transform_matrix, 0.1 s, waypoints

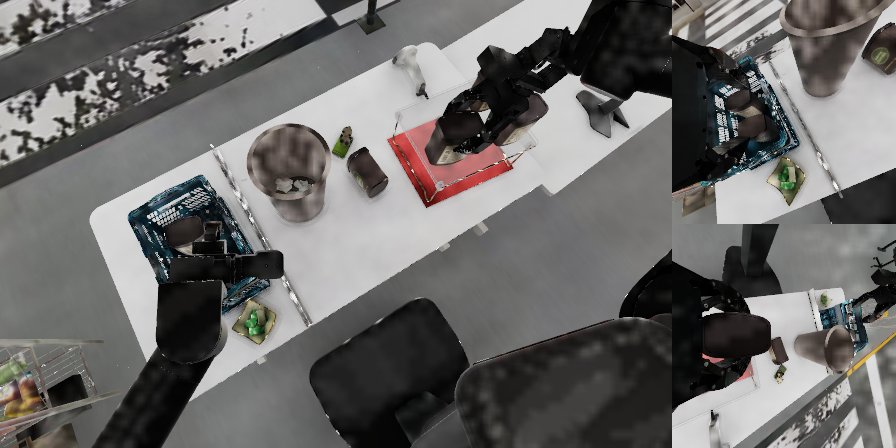R 423 -331 269, 14 53 -84, 95 -32 -4, 65. L 494 231 193, 40 1 -92, -80 50 -34, 88. Camera 208 104 956, 25 -16 -95, -54 -84 0
right matrix: 0.290 0.947 0.141 0.423 0.789 -0.319 0.525 -0.331 0.542 -0.041 -0.839 0.269; gripper: 0.065
left matrix: -0.459 -0.796 0.395 0.494 -0.865 0.502 0.006 0.231 -0.203 -0.339 -0.919 0.193; gripper: 0.088

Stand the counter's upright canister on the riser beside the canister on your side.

right matrix: 0.290 0.946 0.141 0.421 0.790 -0.320 0.522 -0.369 0.540 -0.040 -0.841 0.270; gripper: 0.050
left matrix: -0.369 -0.877 0.309 0.499 -0.906 0.413 0.091 0.233 -0.207 -0.247 -0.947 0.188
